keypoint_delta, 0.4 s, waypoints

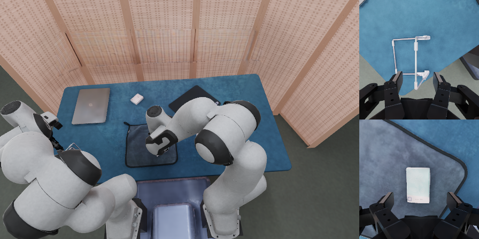R -111 1086 515, 0 100 0, 53 -1 -85, 85. L -600 934 431, 0 100 0, 82 0 -57, 51. Camera 1176, 0 85 53, 100 0 0

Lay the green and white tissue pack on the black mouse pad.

R496505500500499500500500499 L500500500497500503504500498
